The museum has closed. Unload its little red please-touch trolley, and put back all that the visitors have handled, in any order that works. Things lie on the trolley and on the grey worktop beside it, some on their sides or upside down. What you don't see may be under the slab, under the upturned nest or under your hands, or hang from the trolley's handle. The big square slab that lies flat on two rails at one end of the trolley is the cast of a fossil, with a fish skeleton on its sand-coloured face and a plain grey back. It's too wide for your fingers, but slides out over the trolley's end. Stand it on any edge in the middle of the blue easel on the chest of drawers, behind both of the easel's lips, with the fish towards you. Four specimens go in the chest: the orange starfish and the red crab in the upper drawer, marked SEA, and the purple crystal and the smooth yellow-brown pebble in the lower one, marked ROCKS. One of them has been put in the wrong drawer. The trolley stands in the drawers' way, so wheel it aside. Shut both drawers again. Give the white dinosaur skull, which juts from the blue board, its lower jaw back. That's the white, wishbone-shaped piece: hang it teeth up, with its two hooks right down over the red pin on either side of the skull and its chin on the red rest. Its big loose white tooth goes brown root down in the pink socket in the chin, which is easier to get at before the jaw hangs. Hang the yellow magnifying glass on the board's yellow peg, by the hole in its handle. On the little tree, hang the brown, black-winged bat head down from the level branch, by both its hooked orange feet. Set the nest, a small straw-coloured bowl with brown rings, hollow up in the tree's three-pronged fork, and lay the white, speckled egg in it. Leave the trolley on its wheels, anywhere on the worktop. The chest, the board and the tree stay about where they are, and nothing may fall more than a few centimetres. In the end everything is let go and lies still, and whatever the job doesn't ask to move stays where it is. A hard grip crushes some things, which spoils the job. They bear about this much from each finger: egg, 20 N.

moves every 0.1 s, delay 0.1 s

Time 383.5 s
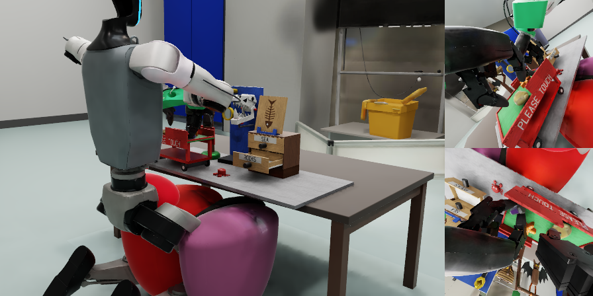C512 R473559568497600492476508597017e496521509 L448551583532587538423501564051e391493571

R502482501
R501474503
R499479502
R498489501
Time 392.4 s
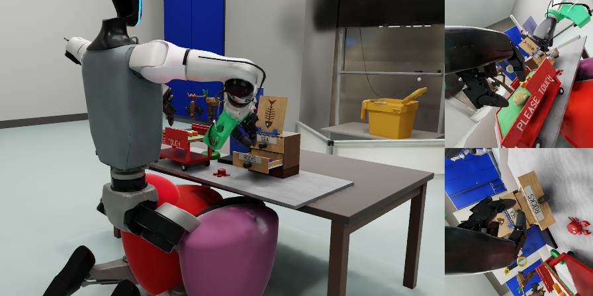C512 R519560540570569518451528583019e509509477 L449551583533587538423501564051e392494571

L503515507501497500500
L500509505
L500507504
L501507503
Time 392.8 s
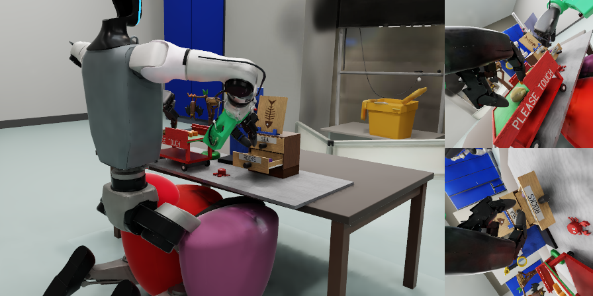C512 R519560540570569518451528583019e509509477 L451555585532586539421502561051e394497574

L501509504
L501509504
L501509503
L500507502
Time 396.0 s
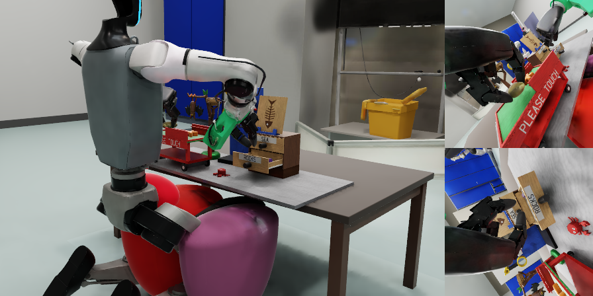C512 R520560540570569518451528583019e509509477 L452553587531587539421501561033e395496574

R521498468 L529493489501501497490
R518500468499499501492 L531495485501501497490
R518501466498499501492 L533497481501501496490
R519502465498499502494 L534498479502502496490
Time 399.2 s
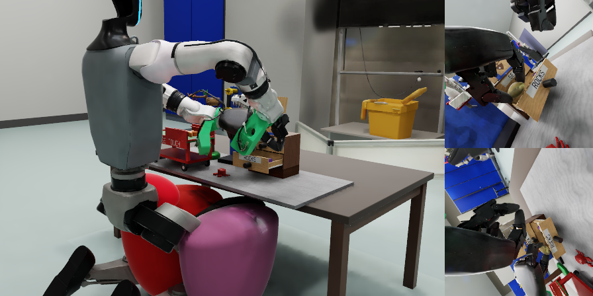C512 R537557514570569519451527583000e505501461 L515566555547575546428502570033e446522562

L501500495
L500500496
L501500498
hold
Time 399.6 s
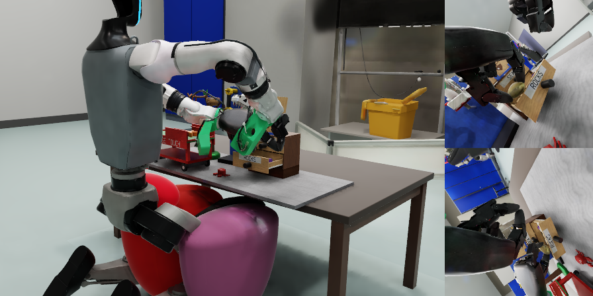C512 R537557514570569519451527583000e505501461 L515567554547576546429502570033e447522562

hold
hold
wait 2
L502504499
L504509497
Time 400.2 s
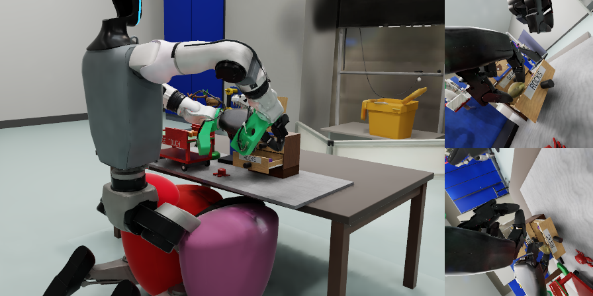C512 R537557514570569519451527583000e505501461 L515567554547575546429501571033e447522561

L503509498
L502510499
L502509499
L503509496
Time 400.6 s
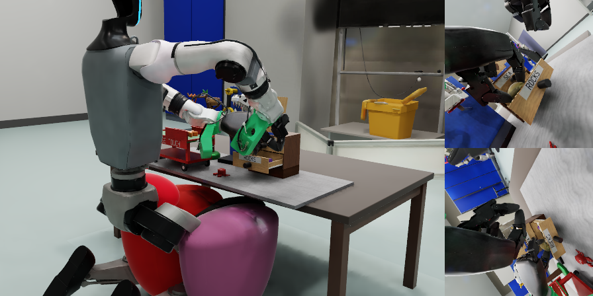C512 R537557514570569519451527583000e505501461 L517569553548575546429502571033e448523559

L501508497
L501508499
L501509498
L501510497
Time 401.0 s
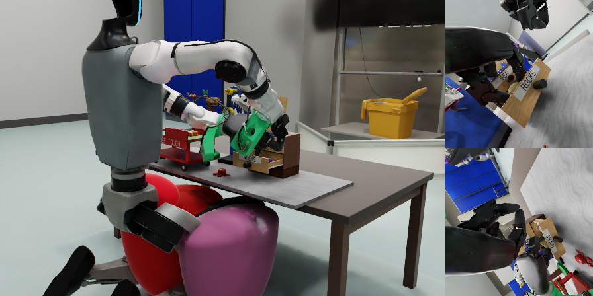C512 R537557514570569519451527583000e505501461 L519571552548575546429502571033e450524556

L499509499
L498506500
L498504500
L498503500
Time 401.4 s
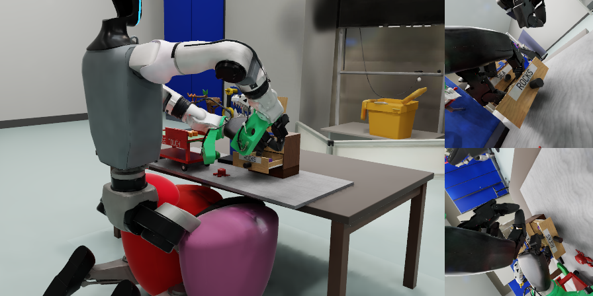C512 R537557514570569519451527583000e505501461 L519572551548575546429502571033e451525554

L498504500
L498504499
L498503500
L499501499
hold
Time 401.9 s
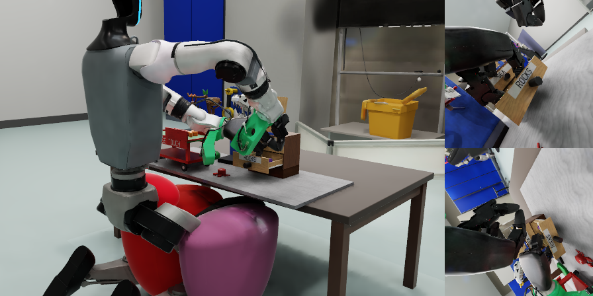C512 R537557514570569519451527583000e505501461 L519573551547575546429501571033e451525553

hold
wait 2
L500500501500500500516
L499499502500500500516
L499499502500500500513
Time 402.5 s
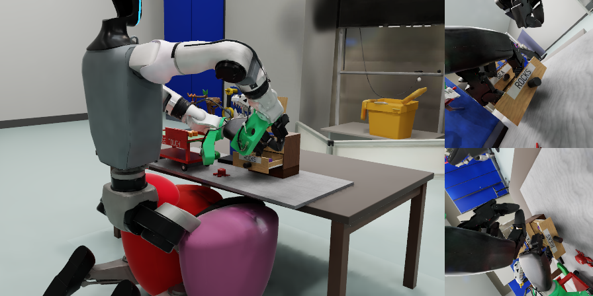C512 R537557514570569519451527583000e505501461 L519573551547575546430501571034e451525554

L500499501500500500508
L500486495500500500506
L499472490500500500505
L499461484500501500505
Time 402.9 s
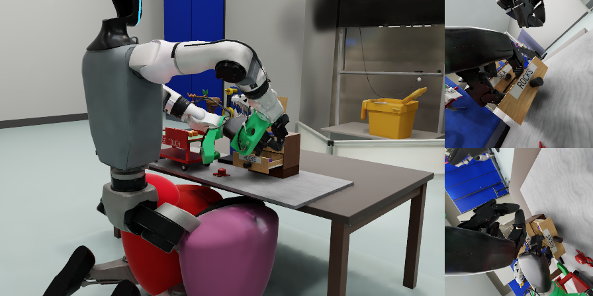C512 R537557514570569519451527583000e505501461 L518571552547575547429500571037e450524555

L500458480499501499505
L500471486498500499505
L500485493498500499505
L501494497
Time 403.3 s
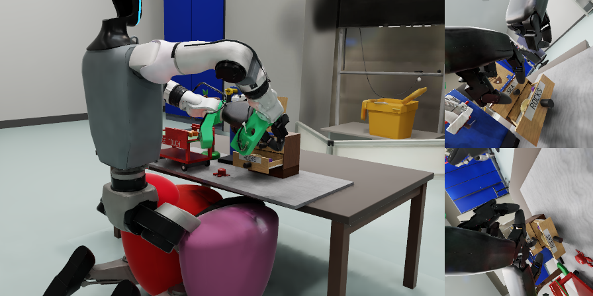C512 R537557514570569519451527583000e505501461 L517560546547575546430499572038e449519561

L502495500
L503495501
L503495501
L502496501
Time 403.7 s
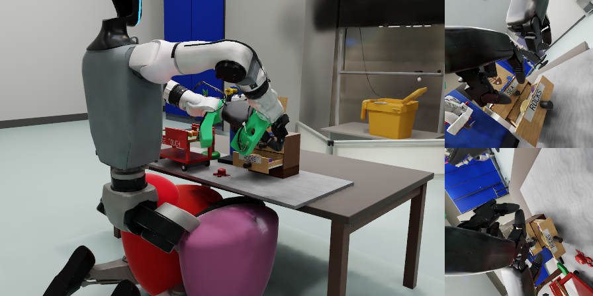C512 R537557514570569519451527583000e505501461 L517560546547575546430500572038e449519561

L501498500
hold
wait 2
R493505506502497495500 L488498508498497501500
R487510512504495491500 L475495516496494502500
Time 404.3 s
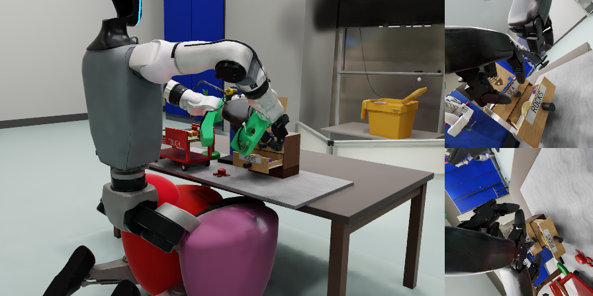C512 R537557514570569519451527583000e505501462 L517559547547575546430500571038e448519562

R483511515505493489500 L470494519494493502500
R482511517506492488500 L469494513493495503500
R482511517507491487500 L468494513492495503500
R483511515506492487500 L470494511492495503500
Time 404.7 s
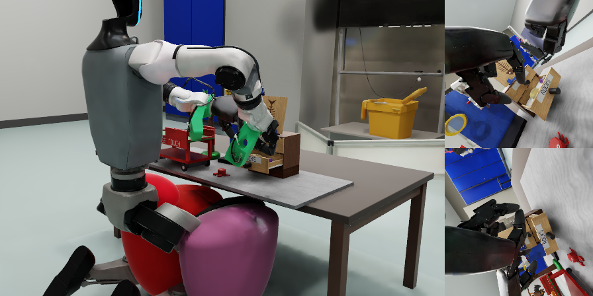C512 R531561519576559527449528581000e505505463 L507557555540579546424501565038e440518570

R482510516506492487500 L470494513492494503500
R481511516507491487500 L469494514493494503500
R482511515506491488500 L470495515493494503500
R487511514505493489500 L469494515493494503500
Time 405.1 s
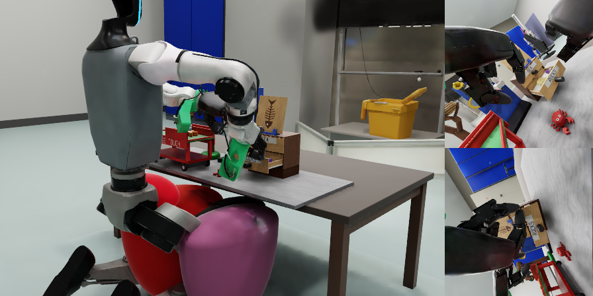C512 R525566524580546539445529578000e505513466 L496555561533584543419502558038e429515576

R491511515504494491500 L468494516492494503500
R493511513504495493500 L469495515493494503500
R500509510502497495500 L470495514493495503500
R504507509500498497500 L469495515493495503500
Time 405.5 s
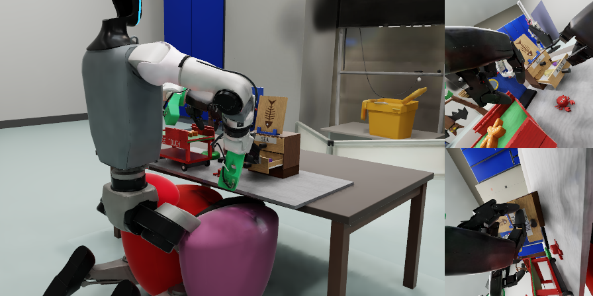C512 R523569530582535545444531577000e505519470 L485553568526588539414503551038e418511578

R505506508 L469496516493495503500e468492499
R507504509 L469496515492495503500e469491497
R509501510 L469494516492494502500
R508500510 L471493517493494502500
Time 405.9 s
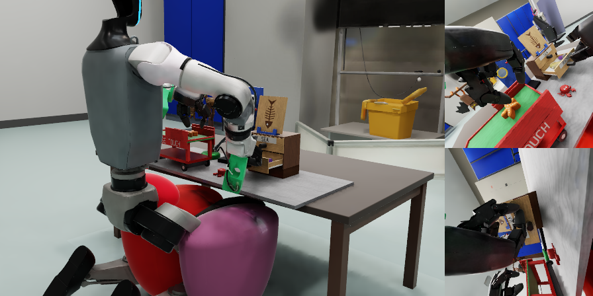C512 R525571532582534547443532576000e505521473 L473551575519592535410502544038e407508578

R511500513 L483497508495497502500
R515500517 L493500501497499501500
R518499519 L498502498
R517499517 L498502500
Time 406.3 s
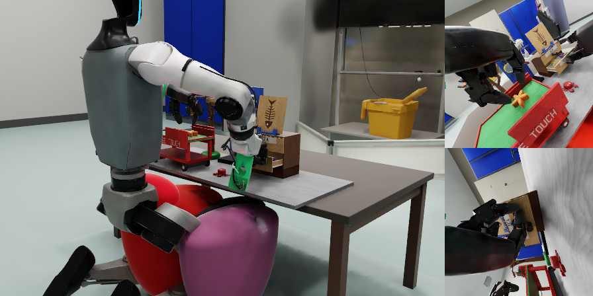C512 R529572537582534547443532576000e505522477 L468549578517594531409503541038e402504577

R513499513 L498502500
R511499511 L498502500
R509498509
R508498509
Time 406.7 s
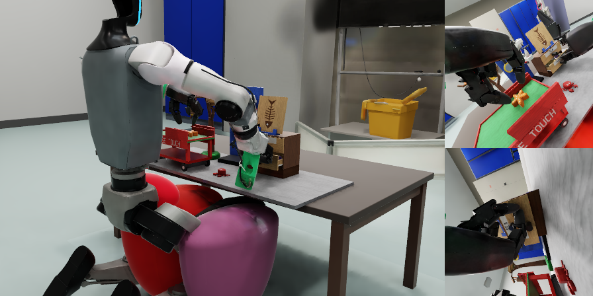C512 R533572542581534547443532575000e504524482 L468550578517594531408503540038e402504577

R508498508
R505498506
R505498505
R506498506
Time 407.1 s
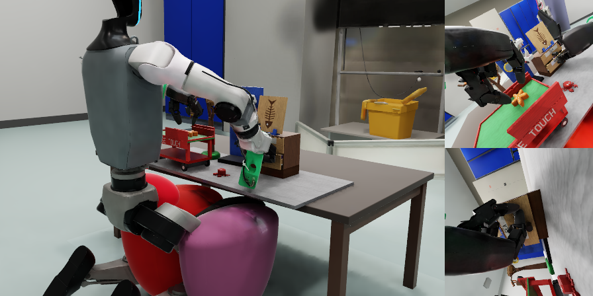C512 R536572544581534547443532575000e504524484 L468550578516594530408503540038e402504577

R506498508
R504498506
R502498503
R501497502
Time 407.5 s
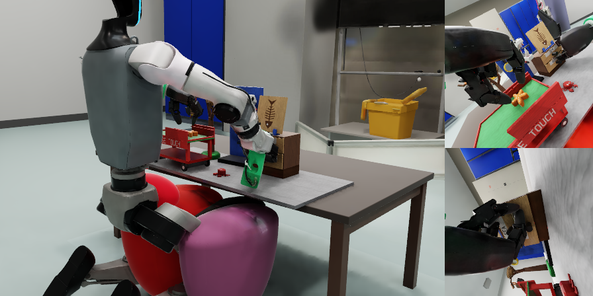C512 R537572545581535547443532575000e504525486 L468550578516594530408503540038e402504577

R501497503
R501497503
R501497502
R500498502
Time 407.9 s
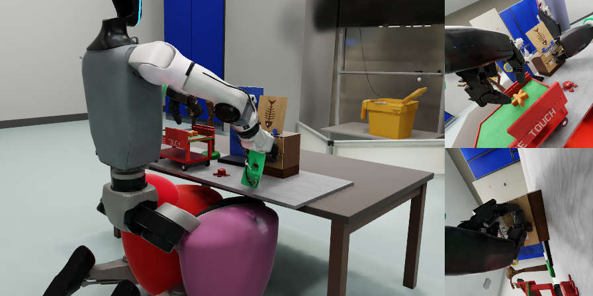C512 R537572545581535547443532575000e504525486 L468550578516594530408503540038e402504577

R500498502
hold
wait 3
R492498493
R485496485
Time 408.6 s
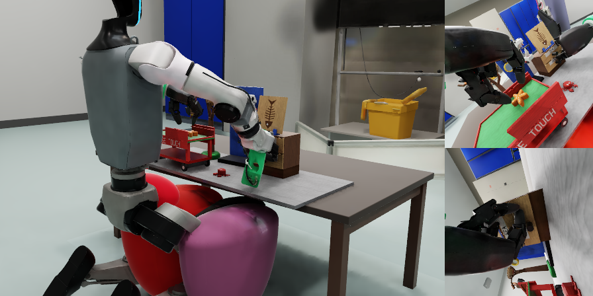C512 R537571545582534547443532576000e504524486 L468550578516594530408503540038e402504577

R478493484501499505514
R478489487502498510508
R478484497504496515513
R479478505506496518512
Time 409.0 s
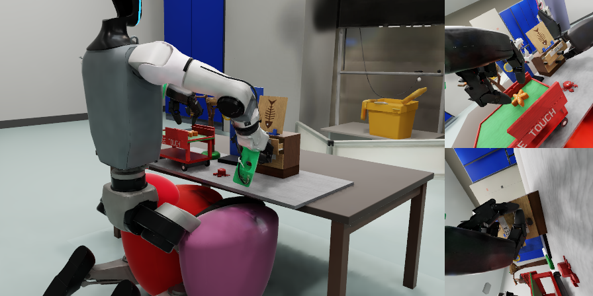C512 R532571539580540545442531575001e506521479 L468550578516594530408503540038e402504577

R482472516507495519520
R483469521507494519517
R484484516500493521524
R486487516498493521520
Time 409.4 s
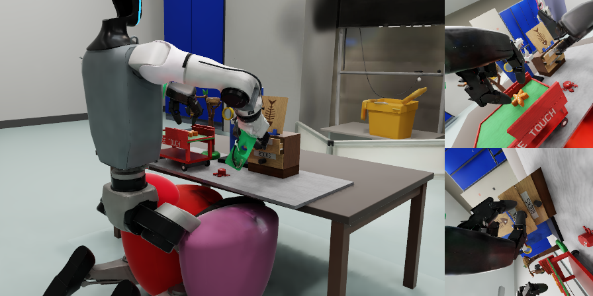C512 R526561543566554553433511573014e508515477 L468550578516594530408503540038e402504577

R492492512499495515516
R495498504499498508511
R499502499499500503508
R499501499500500501507
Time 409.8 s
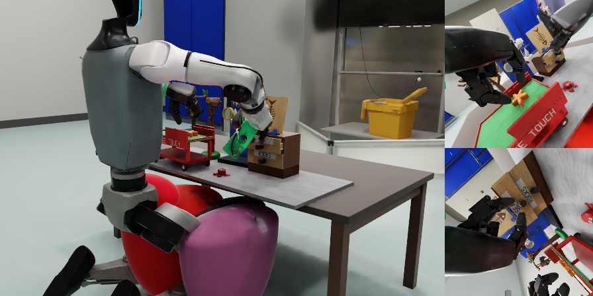C512 R523559547554563555428502569025e508512480 L468550578516594530408503540038e402504577

R500501499500500501506
R499500499500500501505
R500501499500500501505
R500501499500501501505
